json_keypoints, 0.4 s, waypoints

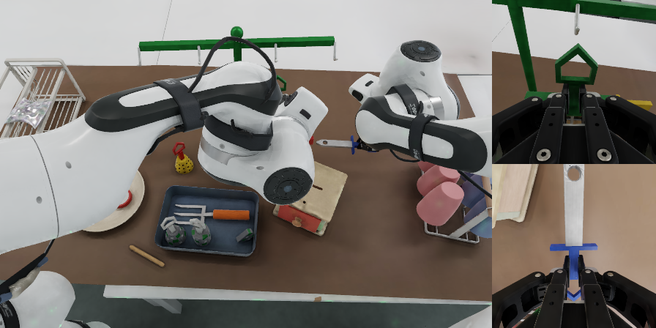R 511 -302 123, 9 0 -100, 99 -5 9, 13. L 508 -54 307, 90 -1 -43, 4 -99 11, 13. Camera -14 -2 856, 52 2 -85, 3 -100 0
{"right": {"points": [499.5, -301.9, 242.3, 494.5, -301.0, 121.3, 527.0, -302.4, 124.3]}, "left": {"points": [399.3, -53.5, 358.2, 508.5, -70.7, 308.8, 507.0, -37.8, 305.3]}}

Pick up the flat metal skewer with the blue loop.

{"right": {"points": [501.2, -301.7, 240.7, 502.5, -301.3, 120.3, 522.4, -302.3, 122.1]}, "left": {"points": [428.7, -59.7, 357.4, 540.2, -64.4, 312.0, 538.8, -44.0, 311.1]}}
